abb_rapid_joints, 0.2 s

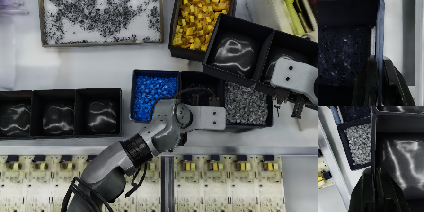R joints -86 -71 54 27 19 24 85, 349 -228 237, 20 33 -93, 95 -31 9, 3. L joints -73 9 -55 31 1 46 -55, 311 -75 73, 6 -45 -89, -100 2 -7, 3. Camera 147 8 886, 25 2 -97, 3 -100 -1
T_ROB_R: MoveAbsJ [-86.3,-71.2,54.5,27.1,18.9,24.4,84.8], vmax, fine, tool0;
T_ROB_R: g_MoveTo 3.2;
T_ROB_L: MoveAbsJ [-73.4,8.7,-54.7,31.4,1.0,46.4,-55.4], vmax, fine, tool0;
T_ROB_L: g_MoveTo 3.4;

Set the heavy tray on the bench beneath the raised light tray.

T_ROB_R: MoveAbsJ [-89.8,-72.6,60.9,27.7,23.8,23.1,82.6], vmax, fine, tool0;
T_ROB_R: g_MoveTo 0.0;
T_ROB_L: MoveAbsJ [-70.5,4.7,-57.2,39.7,3.3,37.4,-50.5], vmax, fine, tool0;
T_ROB_L: g_MoveTo 0.0;
